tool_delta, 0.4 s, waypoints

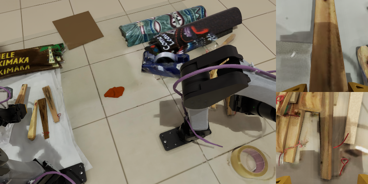R 378 581 299, 3 80 60, 100 2 -7, 52. L -489 644 301, -6 74 67, 99 -1 11, 30. Camera 697, -1 86 50, 100 1 0

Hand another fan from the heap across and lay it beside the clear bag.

R492510500497497501501 L500496498502501498470
